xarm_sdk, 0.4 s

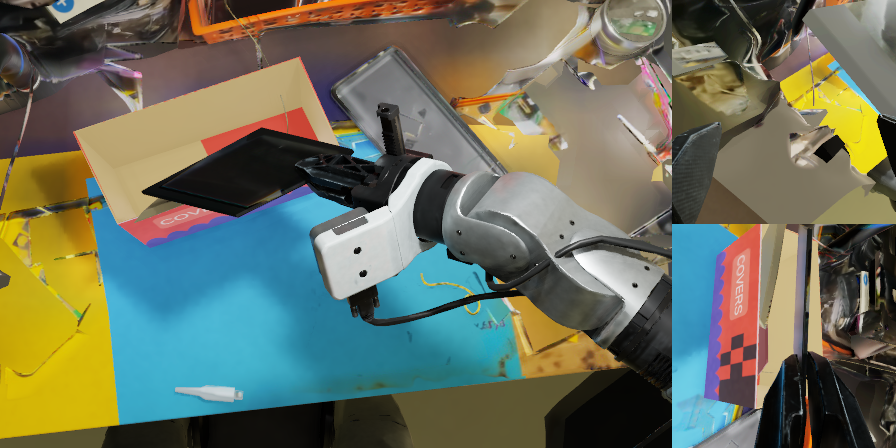R 290 -37 167, 33 74 -59, 67 26 69, 3. L 160 354 254, 70 -40 -59, -47 -88 4, 82. Camera 134 6 846, 17 -9 -98, 0 -100 9
right.set_servo_cartesian([290.4, -37.1, 167.2, 130.5, -24.4, 136.6])
right.set_gripper_position(29)
left.set_servo_cartesian([160.1, 354.3, 253.9, 175.8, -53.7, -24.3])
left.set_gripper_position(850)

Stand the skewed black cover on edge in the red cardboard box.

right.set_servo_cartesian([301.6, -26.4, 183.1, 131.9, -25.6, 135.7])
right.set_gripper_position(0)
left.set_servo_cartesian([160.1, 354.0, 254.0, 175.8, -53.7, -24.4])
